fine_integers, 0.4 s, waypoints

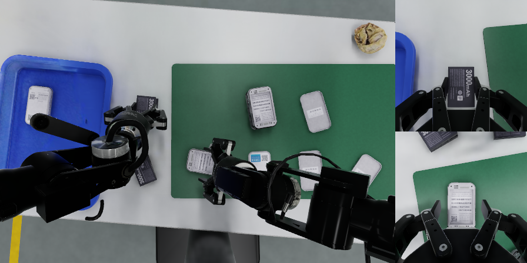R 234 16 52, 6 41 -91, 99 -14 0, 74. L 368 173 50, 43 -2 -90, -5 -100 -1, 47. Camera 307 31 695, 1 1 -100, 4 -100 -1
23375,1622,5161,-21283,-18523,-4685,7359,36759,17255,4989,30594,-859,6899,4713

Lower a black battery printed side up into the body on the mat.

21948,5720,6578,-22160,-15702,-5701,7432,36805,17099,5072,30564,-897,6921,4028
